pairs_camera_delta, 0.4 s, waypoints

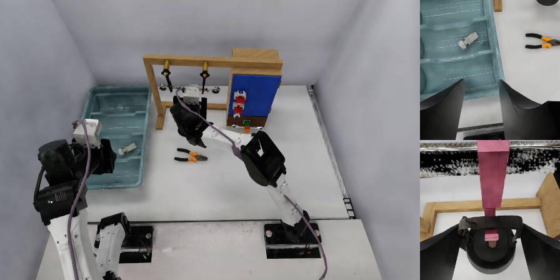R -71 -144 996, 8 -72 69, 100 8 -3, 74. L -317 45 733, 8 -46 88, 100 8 -4, 46. Camera 942, 1 -53 -85

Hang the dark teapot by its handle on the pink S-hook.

R: position x=+0 y=+3 z=+3 rotation rx=-0.4 ry=+0.6 rz=-0.5 grip=+18 | L: position x=+0 y=+0 z=+0 grip=+1
